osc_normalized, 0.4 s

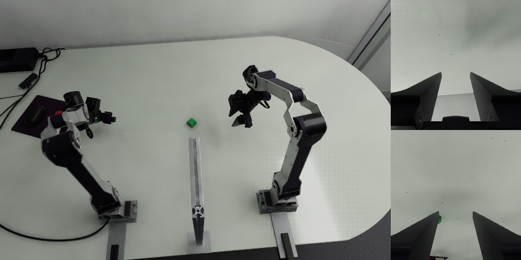R 314 -163 102, -4 42 -91, -100 -8 0, 48. L 406 381 58, 60 -13 -79, 25 97 3, 48. Camera -199 5 913, 51 -2 -86, -6 -100 -2

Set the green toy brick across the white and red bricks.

[0.000, 0.000, 0.000, 0.000, 0.000, 0.000, -0.10, -0.064, -0.581, 0.014, 0.039, 0.113, -0.162, -0.10]
